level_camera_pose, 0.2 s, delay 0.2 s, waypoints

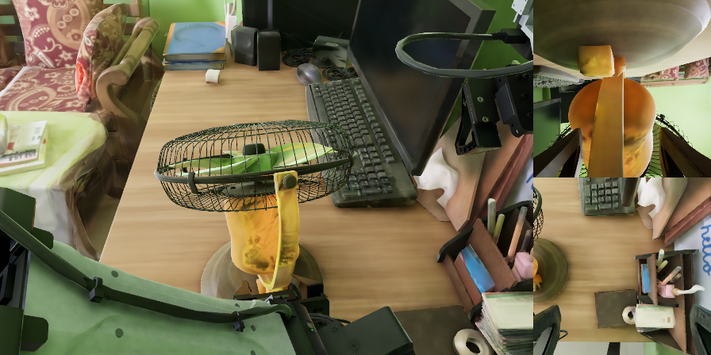R 253 255 336, -3 89 45, 100 2 3, 98. L -1 458 294, -20 41 89, -98 -6 -20, 59. Camera 560, -1 67 74, 100 1 0
R563564334497589545600502503098 L500614323480541589402494480059

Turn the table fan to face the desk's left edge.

L500614323480539590402495481060
